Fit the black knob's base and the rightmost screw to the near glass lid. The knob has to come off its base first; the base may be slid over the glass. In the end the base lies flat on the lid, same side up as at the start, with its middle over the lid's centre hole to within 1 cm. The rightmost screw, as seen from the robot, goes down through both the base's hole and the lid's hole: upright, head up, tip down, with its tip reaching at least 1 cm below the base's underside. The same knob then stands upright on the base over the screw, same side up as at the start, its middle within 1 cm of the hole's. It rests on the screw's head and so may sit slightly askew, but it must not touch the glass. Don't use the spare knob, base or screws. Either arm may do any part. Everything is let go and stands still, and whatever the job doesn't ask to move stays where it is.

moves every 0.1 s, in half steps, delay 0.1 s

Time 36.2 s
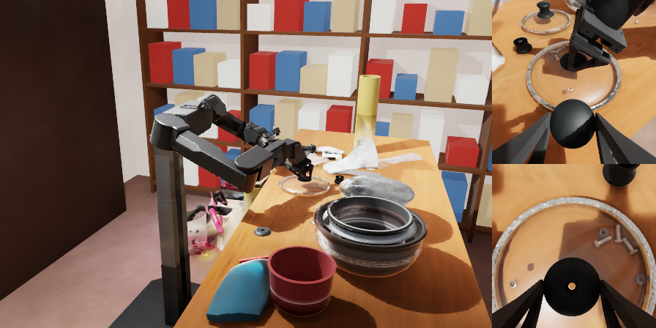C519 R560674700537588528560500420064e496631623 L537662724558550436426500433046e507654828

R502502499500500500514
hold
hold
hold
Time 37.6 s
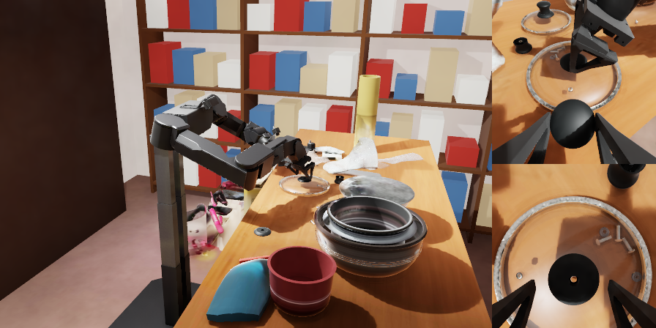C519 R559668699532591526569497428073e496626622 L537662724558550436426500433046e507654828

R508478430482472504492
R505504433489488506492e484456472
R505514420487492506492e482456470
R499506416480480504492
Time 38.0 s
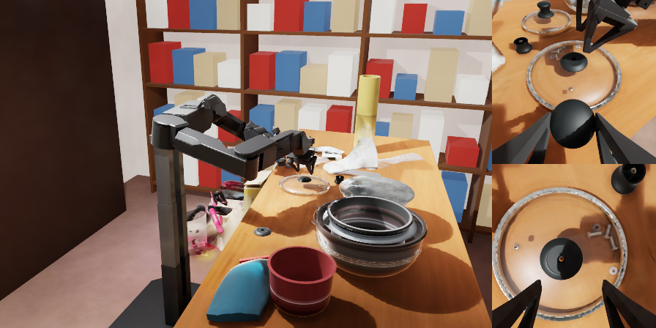C519 R559665692526593524581493441062e496618620 L537662724558550436426500433046e507654828

R504502423487488504492
R504508418487488506492
R497510417485478507492
R504504423489488504492e484460484
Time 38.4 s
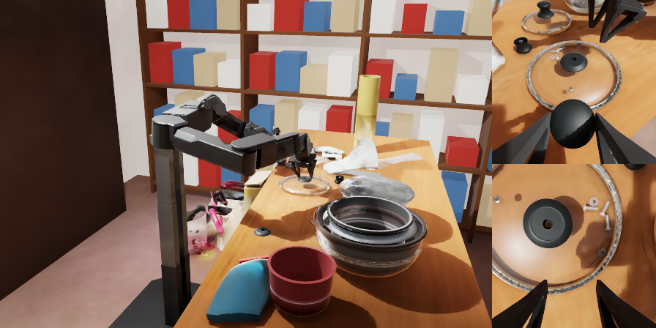C519 R558666681520596519590489458049e494612617 L537662724558550436426500433046e507654828

R506502416486490503492e485458486
R497502410480478504492
R502504423487486504492
R504508417487490504493
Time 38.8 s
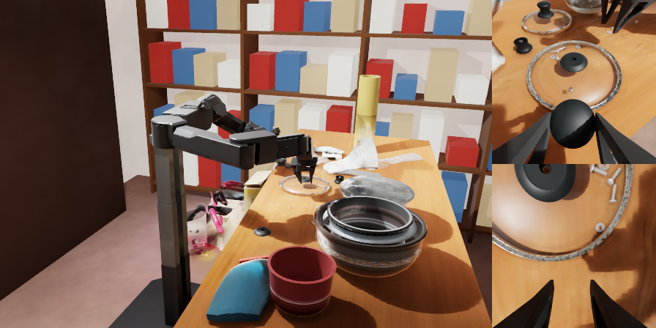C519 R558667669515598512596488475036e492607616 L537662724558550436426500433046e507654828

R500506411484480503500
R503502421486488503500
R504502418486490503500
R499504414484478503500
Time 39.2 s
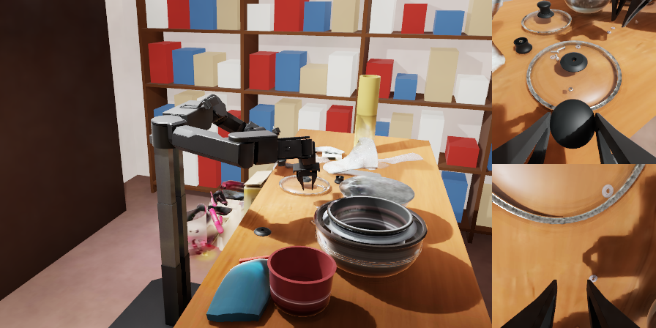C519 R558669656511599505599489491031e492605615 L537662724558550436426500433046e507654828

R501502426488486502500
R503500427488488502500
R499502422487478504500e496504493
R502502438492488503500
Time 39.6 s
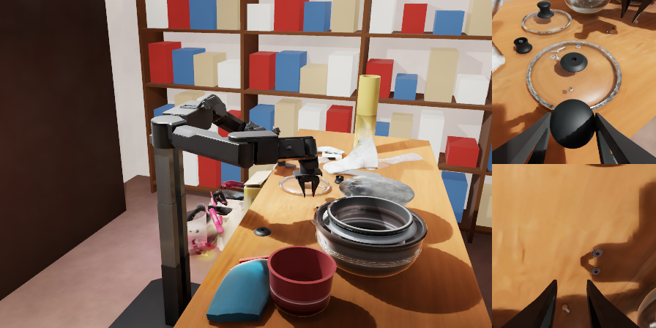C519 R557670642509599494599492510031e491605615 L537662724558550436426500433046e507654828

R500506443494488502500
R496516438493480504500
R494526451500486506500
R492506465491488503500
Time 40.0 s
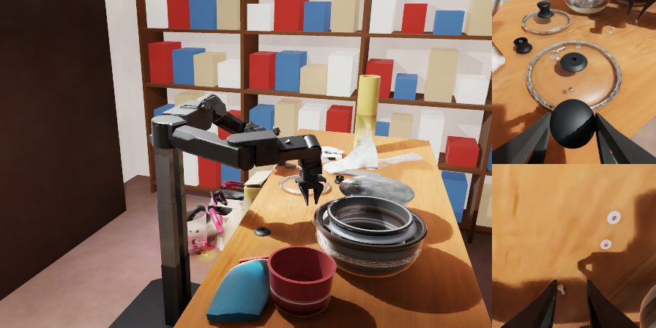C519 R558673628507599489598495521031e491606614 L537662724558550436426500433046e507654828

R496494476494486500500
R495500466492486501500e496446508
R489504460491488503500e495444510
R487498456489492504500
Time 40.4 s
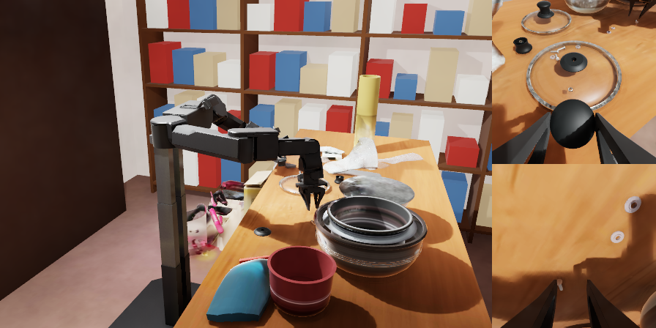C519 R558674623508599486595497532031e491600616 L537662724558550436426500433046e507654828

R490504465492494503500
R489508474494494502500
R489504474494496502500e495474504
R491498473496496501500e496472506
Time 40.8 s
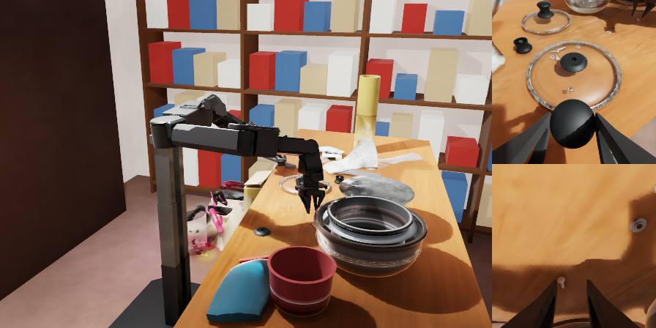C519 R558676619508598483593499536031e492596618 L537662724558550436426500433046e507654828

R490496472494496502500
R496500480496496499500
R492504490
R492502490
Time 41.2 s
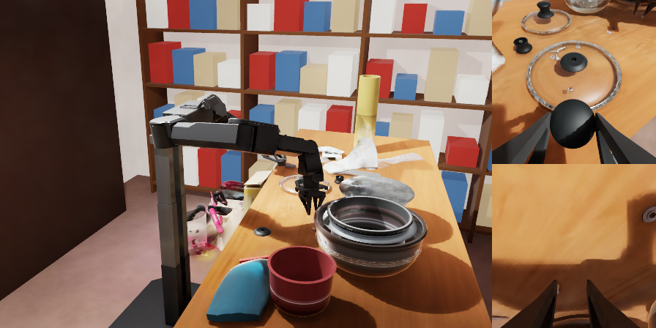C519 R557675616508598481593500538031e491593618 L537662724558550436426500433046e507654828

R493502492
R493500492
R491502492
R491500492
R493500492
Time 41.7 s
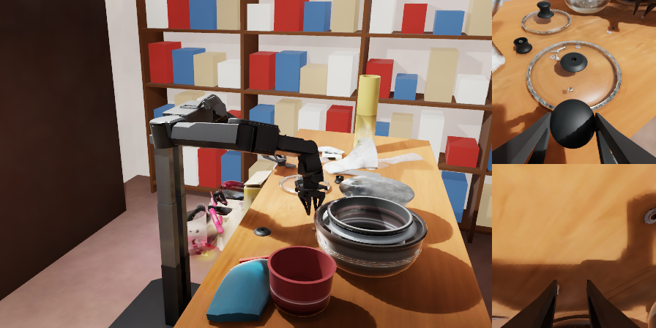C519 R557675616508598481592500538031e491593618 L537662724558550436426500433046e507654828

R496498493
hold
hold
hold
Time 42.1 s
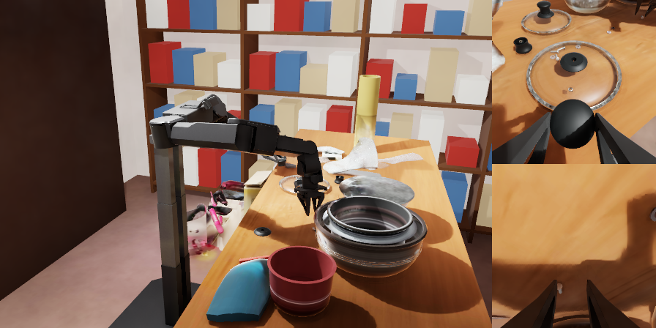C519 R556675615508598481592500538031e491593618 L537662724558550436426500433046e507654828

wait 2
R501500478500498500500
R502500461
R498498450
R499498465
R501498472498500501500
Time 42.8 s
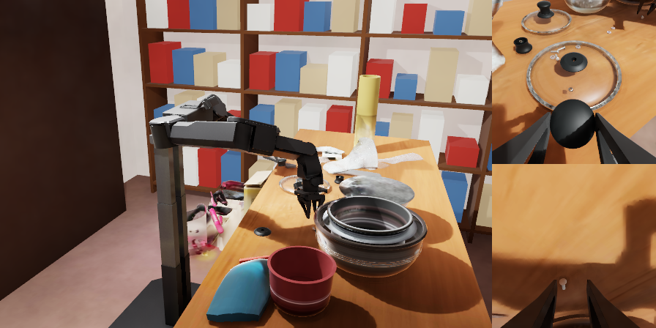C519 R556676610507598481592501540031e490592617 L537662724558550436426500433046e507654828

R504496473
R505496471e494512487
R507496477e492516484
R503506491508504497500
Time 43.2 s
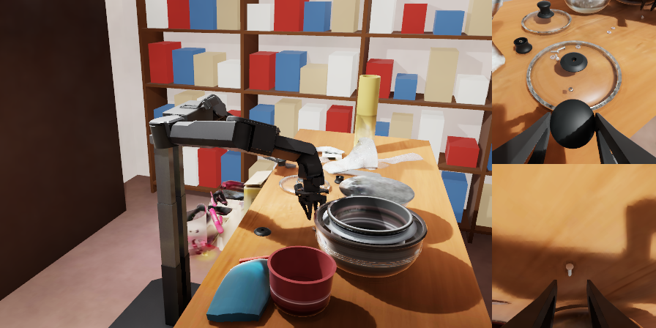C519 R557673605508597478591502542031e490592617 L537662724558550436426500433046e507654828

R496518489
R499514484
R499510484
R497512486
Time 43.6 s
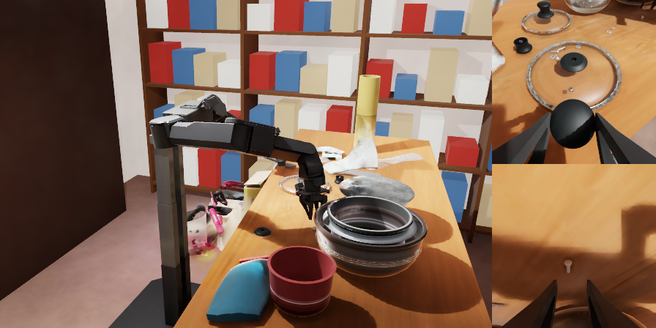C519 R557673603509598481591500541031e489593615 L537662724558550436426500433046e507654828

R497512491e497514492
R497512492e497514492
R496516501
R499512503
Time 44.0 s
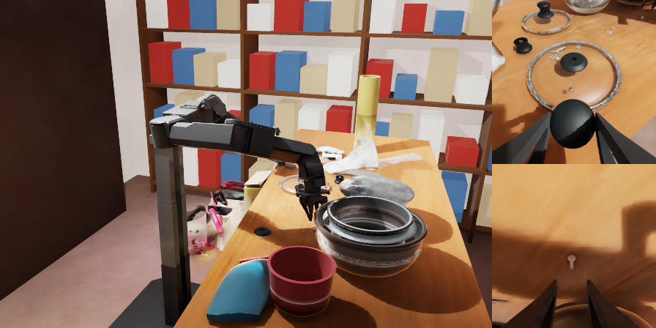C519 R557674601509598480591501541031e488593614 L537662724558550436426500433046e507654828

R501506502
R501504502
hold
hold
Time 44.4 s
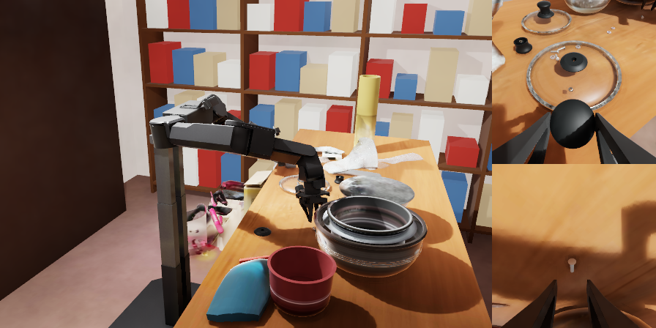C519 R557675602508598481591500541031e489594614 L537662724558550436426500433046e507654828

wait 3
R500506500
R498512501
R498512501
R497514503
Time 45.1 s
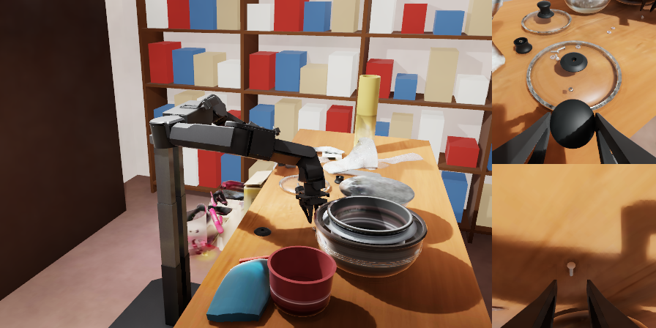C519 R557677602508598481591501541031e489596614 L537662724558550436426500433046e507654828

R499512503
R497512503
R496514501500502500500
R497516503
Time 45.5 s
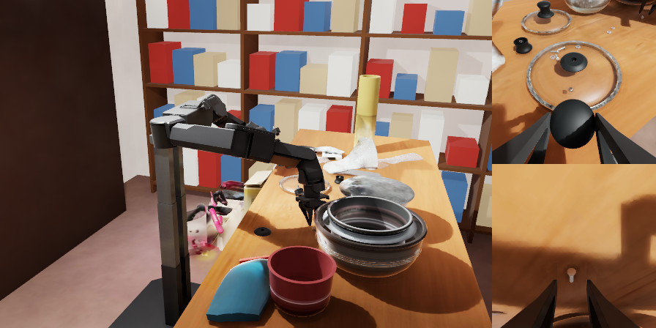C519 R557678602508598480591501541031e489597614 L537662724558550436426500433046e507654828

R496516506
R496516501
R498514501
R498510501
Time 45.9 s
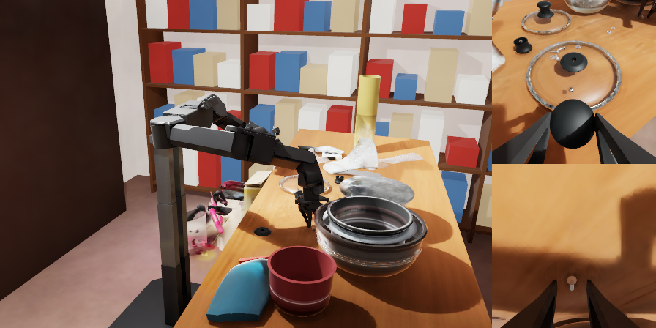C519 R556681602508598479592501540031e489599614 L537662724558550436426500433046e507654828

R499508503
R501506502
R501510502
R499512503
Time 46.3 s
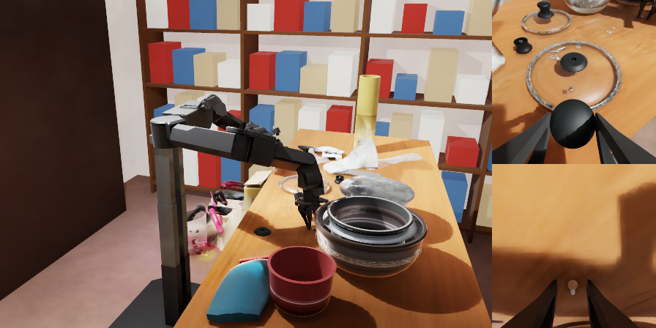C519 R556682602508598479592501540031e489600614 L537662724558550436426500433046e507654828

R499512503
R500500500500500500500
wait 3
R500500500500500500494
R501500502503500501494
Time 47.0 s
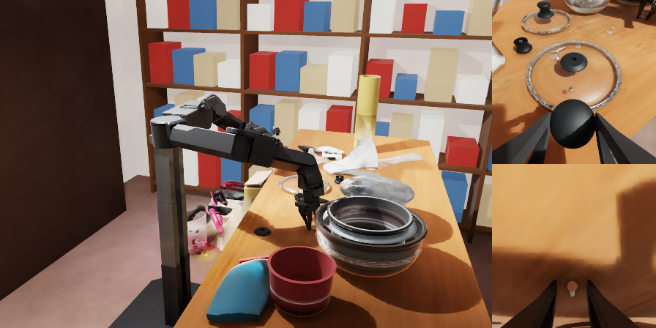C519 R556683602508597479592501540029e489600613 L537662724558550436426500433046e507654828

hold
hold
R501500497500500500494
R501500497500500500494
